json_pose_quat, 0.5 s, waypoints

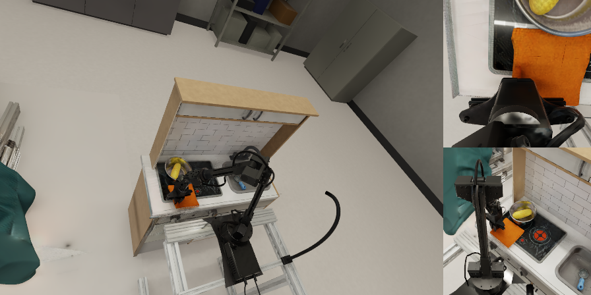R 178 166 86, -1 -1 -100, 11 -99 1, 9. Camera -204 498 916, 52 -52 -68, -31 -86 41
{"arm": {"position": [0.178, 0.166, 0.086], "rotation": [0.003, 0.999, 0.053, -0.005], "gripper": 0.009}}

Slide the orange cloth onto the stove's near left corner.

{"arm": {"position": [0.184, 0.204, 0.085], "rotation": [-0.005, 0.998, 0.062, 0.005], "gripper": 0.000}}
